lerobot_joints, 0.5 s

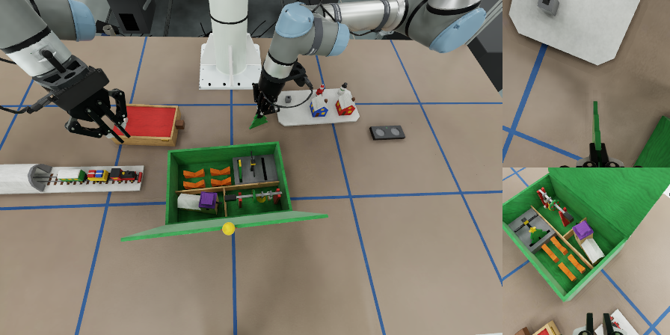R joints 51 -71 116 -80 120 13, 504 -259 252, 22 26 -94, 76 -65 0, 15. L joints -21 -118 -110 -99 -102 -193, 328 93 99, 9 -19 -98, 91 42 0, 6. Camera 804 7 707, -41 7 -91, 6 100 5
{"right_j1.pos": 50.6, "right_j2.pos": -71.1, "right_j3.pos": 116.4, "right_j4.pos": -79.6, "right_j5.pos": 119.8, "right_j6.pos": 12.5, "right_grip.pos": 17, "left_j1.pos": -21.2, "left_j2.pos": -117.7, "left_j3.pos": -109.7, "left_j4.pos": -99.3, "left_j5.pos": -101.7, "left_j6.pos": -192.9, "left_grip.pos": 7}

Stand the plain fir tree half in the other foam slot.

{"right_j1.pos": 50.6, "right_j2.pos": -71.1, "right_j3.pos": 116.4, "right_j4.pos": -79.6, "right_j5.pos": 119.8, "right_j6.pos": 12.5, "right_grip.pos": 18, "left_j1.pos": -31.0, "left_j2.pos": -122.6, "left_j3.pos": -112.5, "left_j4.pos": -89.6, "left_j5.pos": -115.3, "left_j6.pos": -162.0, "left_grip.pos": 0}
